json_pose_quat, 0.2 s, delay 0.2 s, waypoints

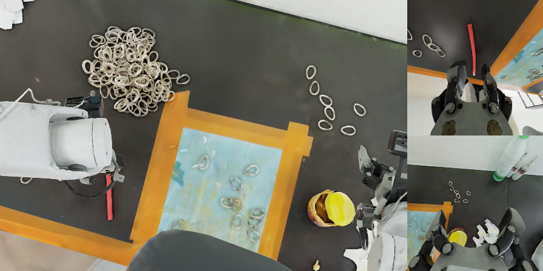R 450 -253 196, 79 10 -60, 14 -99 2, 120. L 264 247 69, -1 -1 -100, 42 -91 1, 31. Camera 179 10 1282, 17 6 -98, 33 -94 0
{"right": {"position": [0.450, -0.253, 0.196], "rotation": [0.023, -0.892, -0.067, -0.446], "gripper": 0.120}, "left": {"position": [0.264, 0.247, 0.069], "rotation": [0.006, 0.977, 0.215, -0.008], "gripper": 0.031}}

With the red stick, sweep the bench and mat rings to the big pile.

{"left": {"position": [0.260, 0.248, 0.048], "rotation": [0.003, 0.977, 0.215, -0.008], "gripper": 0.030}}
